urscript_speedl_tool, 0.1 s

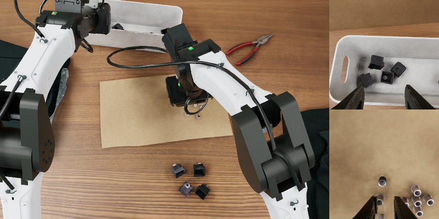R 38 875 434, -6 99 15, 98 2 20, 20. L -181 773 616, 8 72 69, 99 -1 -11, 41. Camera 910, -2 91 42, 100 2 0

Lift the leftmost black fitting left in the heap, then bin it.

speedl(in_tool([-0.016, 0.055, -0.143, 0.16, -0.07, 0.05]), a=5) # right
rq_move(190) # right
speedl(in_tool([-0.074, 0.079, -0.085, 0.02, -0.20, -0.15]), a=5) # left
rq_move(140) # left
